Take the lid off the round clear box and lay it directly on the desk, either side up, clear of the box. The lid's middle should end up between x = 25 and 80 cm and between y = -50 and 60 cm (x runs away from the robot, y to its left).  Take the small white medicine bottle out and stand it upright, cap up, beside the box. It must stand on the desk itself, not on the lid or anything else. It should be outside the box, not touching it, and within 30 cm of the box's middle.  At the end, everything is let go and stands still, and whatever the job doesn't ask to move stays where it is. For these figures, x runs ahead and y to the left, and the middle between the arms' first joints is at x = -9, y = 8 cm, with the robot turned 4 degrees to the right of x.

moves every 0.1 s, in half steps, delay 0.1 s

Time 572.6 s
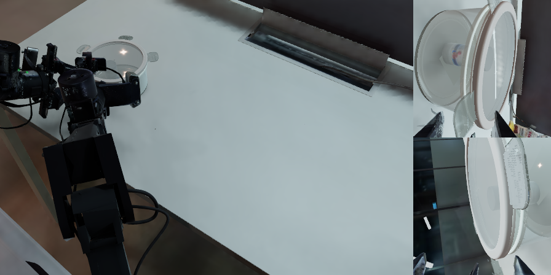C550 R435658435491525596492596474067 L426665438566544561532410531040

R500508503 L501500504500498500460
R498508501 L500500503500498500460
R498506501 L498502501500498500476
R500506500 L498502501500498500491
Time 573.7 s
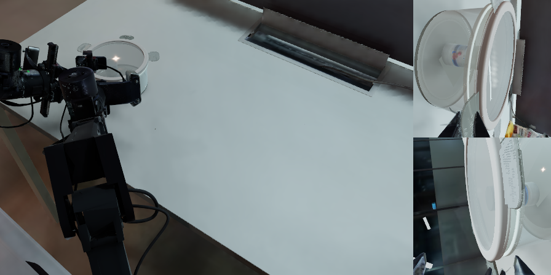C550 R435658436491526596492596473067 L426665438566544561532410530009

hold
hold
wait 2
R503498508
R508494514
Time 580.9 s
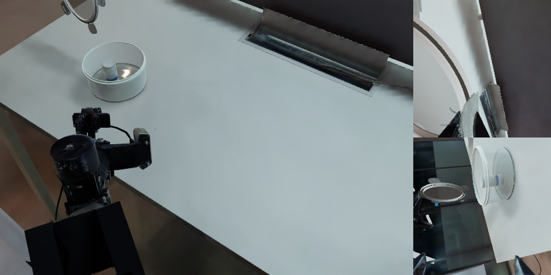C550 R445649388491525596492596474067 L420623489554556563547418532009

L468562534501500514491
L461562525499498516491
L454564515499498516491
L463546508500498513491
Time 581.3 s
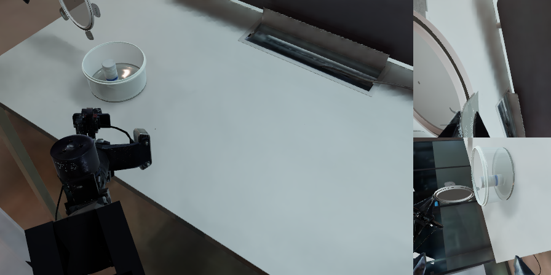C550 R445649388491525596492596474067 L413634494549561562553423534009

L460530488499498508491
L453520465499498508491
L456514458498498507491
L454508460498498507492
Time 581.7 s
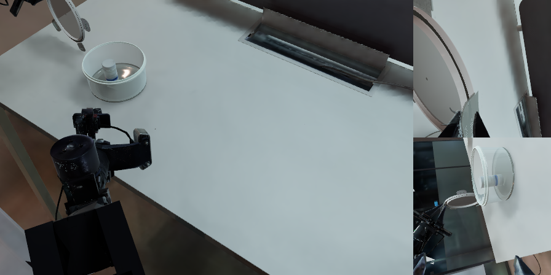C550 R445649388491525596492596474067 L405641490545566561557427537009

L452518454496500508491
L450524450494500509491
L447536450492498509491
L447546450490498510492
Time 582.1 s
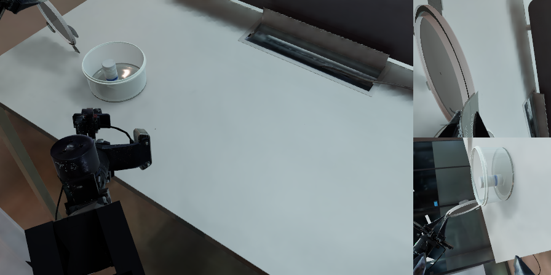C550 R445649388491526596492596474067 L397642482543567560559429538009

L447554447488498511492
L451566449482498509492
L456564453481498505492
L460556458486500501492
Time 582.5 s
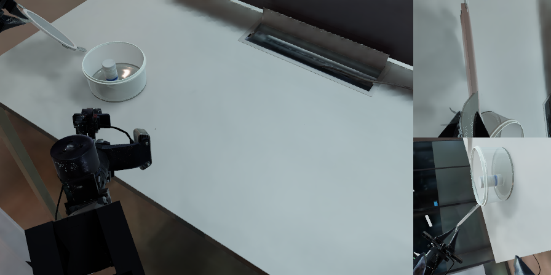C550 R445649388491526596492596474067 L387652473538574556561435545009

L477536473490500500492
L482540476489502498492
L478552474488502497492
L471570465482500496492
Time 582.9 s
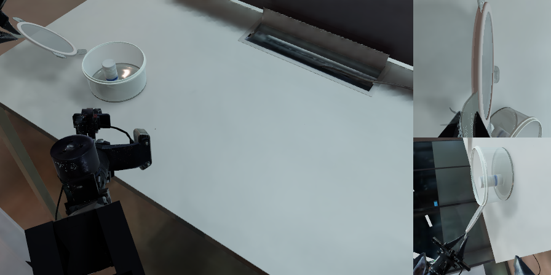C550 R445649388491526596492596474067 L382658468538577551560437549009

L480548477486500498492
L487548483488502497492
L484562479488502497492
L483570475485502497492
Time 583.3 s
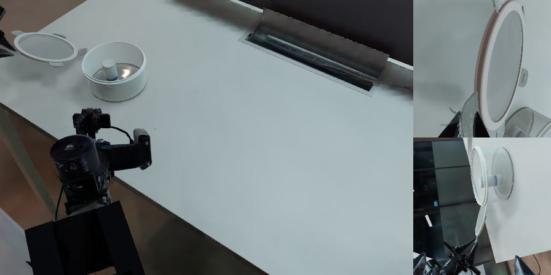C550 R445649388491526596492596474067 L377669463539581544559441556009

L488566481490502497492
L493564488
L496544491499502498514
L499518496499502498511
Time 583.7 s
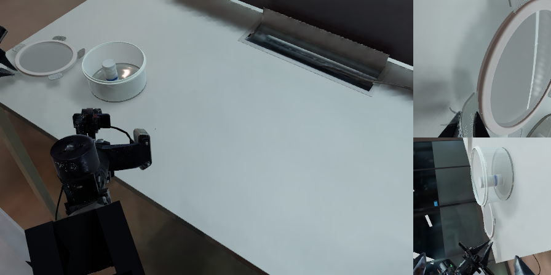C550 R445649388491526596492596474067 L375681460540583539558444559010

L502502499500502500507
L503504498
L502504496
L500504497
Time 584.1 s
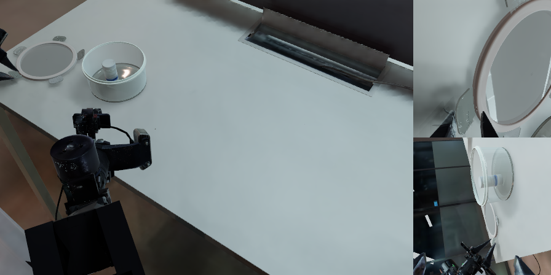C550 R445649388491526596492596474067 L374682460541583539558444559019

L490486487497500500505
L481468479497500500505
L475448471499500498532
L477442467497502500529
L478438464497502500517
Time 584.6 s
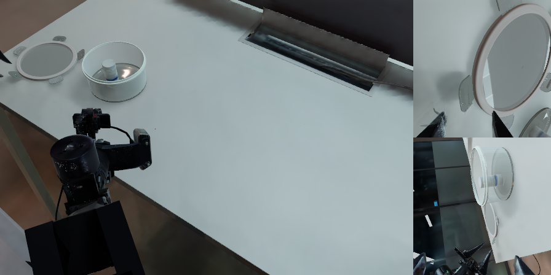C550 R445649388491526596492596474067 L371676458540582540558443559035

L508450474498516507500
L539460485500530513500
L557468489502538519500
L553470490503536520500
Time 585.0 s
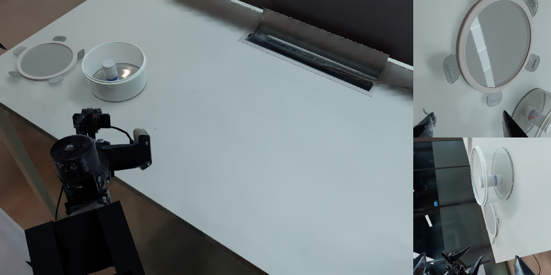C550 R445649388491526596492596474067 L373663455541583537567445550052

L551476491504536522500
L552482493504536522500
L555492493504536522500
L556502495504536522500
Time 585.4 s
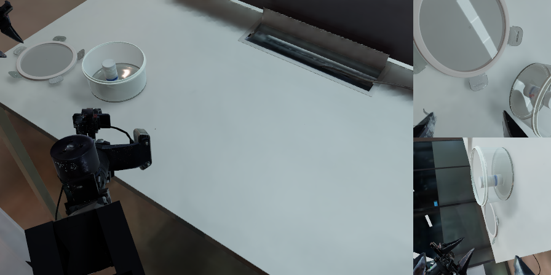C550 R445649388491526596492596474067 L385657455539586532583452529052

L558508494504536522500
L559510495504534522500
L559510498504534522500
L559512498504536522500
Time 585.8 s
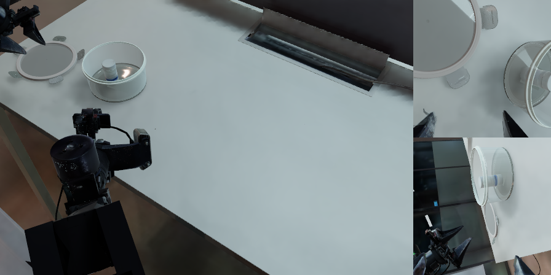C550 R445649388491526596492596474067 L398657455536589527592461506052

L558512496504536522500
L558510496505536524500
L558510496505536524500
L558510496505536524500
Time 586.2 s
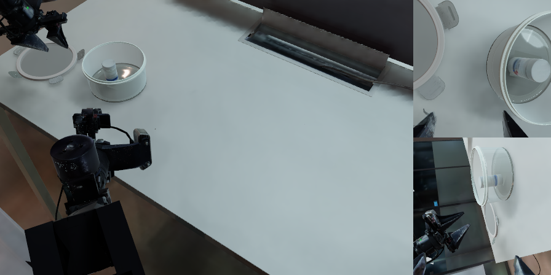C550 R445649388491526596492596474067 L411658456531592524595473482052

L558512496505536524500
L556510498505536524500
L530510497502522516500
L525510496502518516495
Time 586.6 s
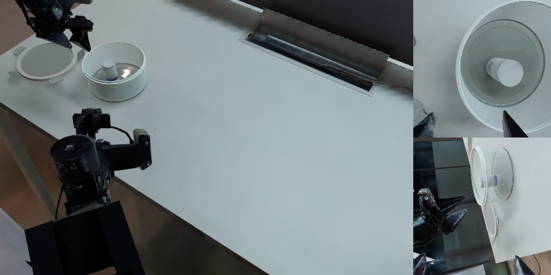C550 R445649388491526596492596474067 L423658456526594521590485459052

L527508499502520516495
L533508497502522516500
L518508494500514513500
L509508496501510512500
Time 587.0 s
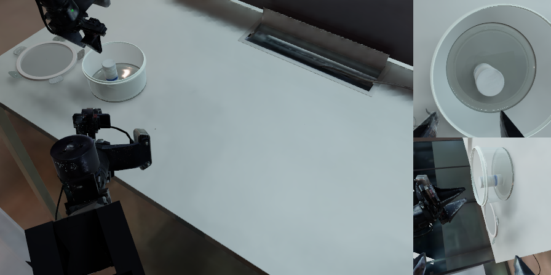C550 R445649388491526596492596474067 L430659456523595520585491448048

L510508497501510512500
L513508497500512510500
L512508496500512510500
L508508497500510510500
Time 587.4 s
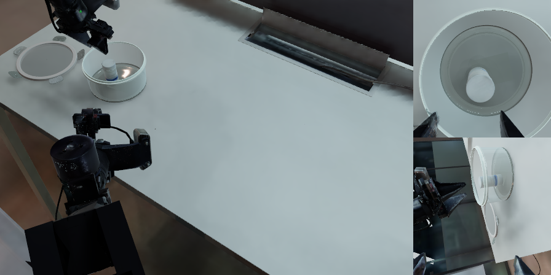C550 R445649388491526596492596474067 L433659456520596520582495443048

L508508497500508510500
L508508497500508510500
L503508498500506507500
L498506497499504506500
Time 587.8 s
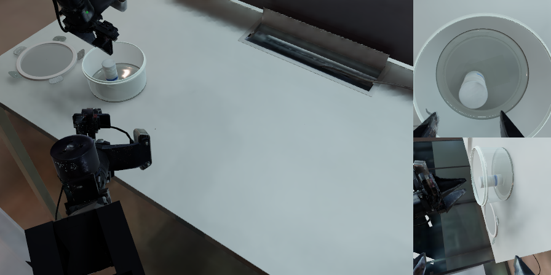C550 R445649388491526596492596474067 L436659456519596520578498438048

L496506498
L493506498
L493508498
L493506498
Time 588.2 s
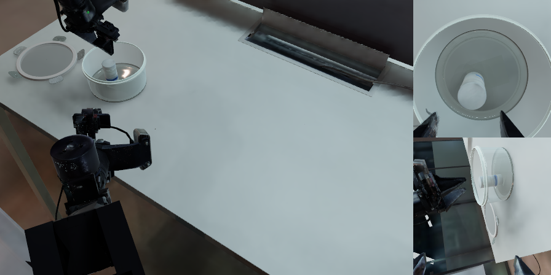C550 R445649388491526596492596474067 L437659456519596520578498437048

L495506496
L493506498
L493508498
L493508498
L495508496
L493508498
L493508498
L493508498
L493508498
L495508496
L495506496
L496504498
L496504498
L496504498
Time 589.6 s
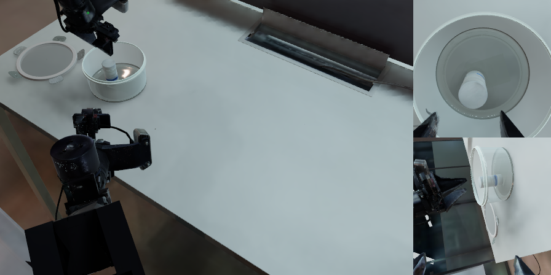C550 R445649388491526596492596474067 L436660456518596520578499437048

L496502498
L496502498
L499504498
L497504500
L496502498
hold
L499524498
L503544498
L506558501
L508560507
L505548506
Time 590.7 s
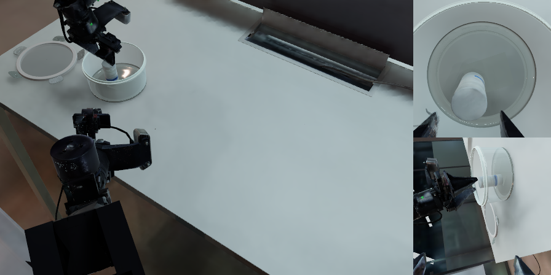C550 R445649388491526596492596474067 L436668455517597519577499437048

L503532508
L502514506503498500469
L500506503503498500469
L498502501501498502482
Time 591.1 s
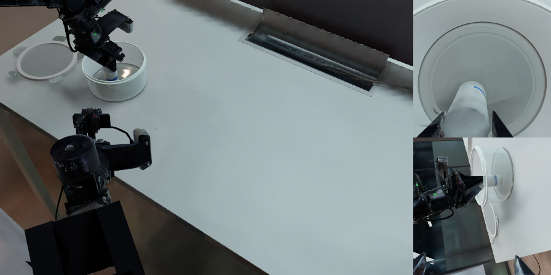C550 R445649388491526596492596474067 L437673456517597520577499437034

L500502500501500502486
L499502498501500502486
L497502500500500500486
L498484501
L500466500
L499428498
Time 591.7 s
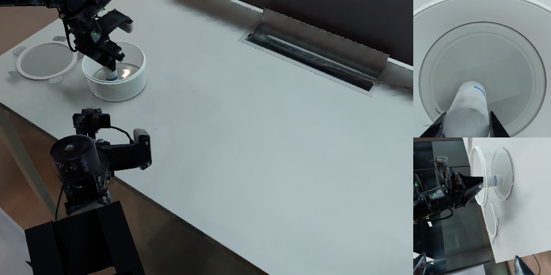C550 R445649388491526596492596474067 L437673456517597520577500437032

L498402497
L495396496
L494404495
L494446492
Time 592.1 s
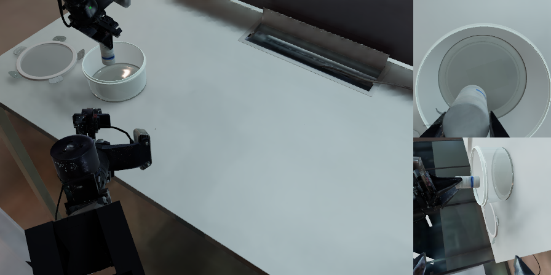C550 R445649388491526596492596474067 L438654457518596521577500437032

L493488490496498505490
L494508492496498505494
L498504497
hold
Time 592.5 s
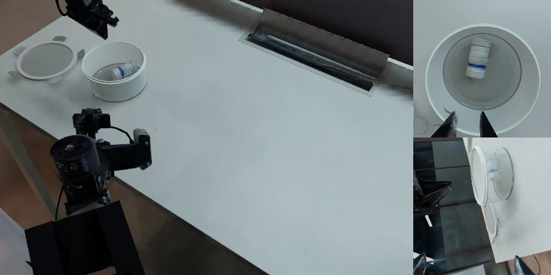C550 R445649388491526596492596474067 L437650457517596520577500436018

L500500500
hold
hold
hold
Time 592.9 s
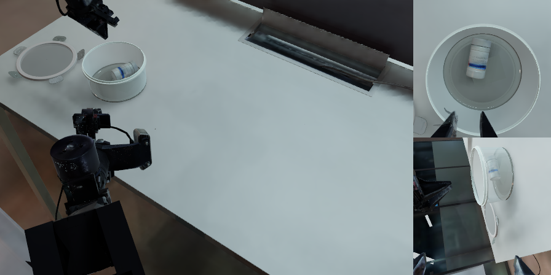C550 R445649388491526596492596474067 L437650457517596521577500437018

hold
L508528507498510501509
L515556513497518502509
L517562515495518504505
L517564515495520504510
